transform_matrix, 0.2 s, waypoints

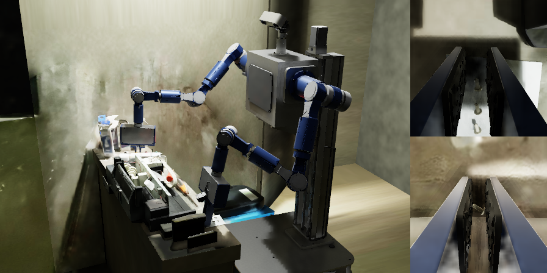R 573 -244 13, 6 -1 -100, -95 31 -6, 8. L 462 366 19, 21 -1 -98, 0 -100 1, 13. Camera 940 1678 841, -32 -88 -34, -94 34 0
right matrix: -0.314 -0.948 0.056 0.573 -0.949 0.314 -0.008 -0.244 -0.010 -0.056 -0.998 0.013; gripper: 0.008
left matrix: 0.978 -0.005 0.208 0.462 -0.004 -1.000 -0.006 0.366 0.208 0.005 -0.978 0.019; gripper: 0.013

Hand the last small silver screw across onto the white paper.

right matrix: -0.308 -0.950 0.050 0.573 -0.951 0.308 -0.001 -0.244 -0.014 -0.048 -0.999 0.015; gripper: 0.004
left matrix: 0.977 -0.010 0.215 0.462 -0.009 -1.000 -0.010 0.366 0.215 0.008 -0.977 0.019; gripper: 0.011
